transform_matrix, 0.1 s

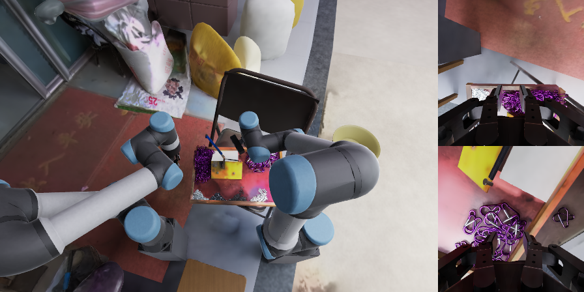R 388 -117 75, 8 -15 -99, 89 45 0, 39. L 281 229 172, 0 0 -100, 100 2 0, 26. Camera -176 13 1062, 52 3 -86, 2 -100 -2
right matrix: -0.441 0.894 0.076 0.388 0.881 0.448 -0.152 -0.117 -0.170 0.000 -0.985 0.075; gripper: 0.039
left matrix: -0.016 1.000 0.001 0.281 1.000 0.016 0.000 0.229 0.000 0.001 -1.000 0.172; gripper: 0.026

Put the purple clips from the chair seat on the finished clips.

right matrix: -0.597 0.794 0.117 0.409 0.778 0.608 -0.155 -0.110 -0.194 -0.002 -0.981 0.073
left matrix: -0.017 1.000 0.000 0.281 1.000 0.017 0.000 0.229 0.000 0.000 -1.000 0.172
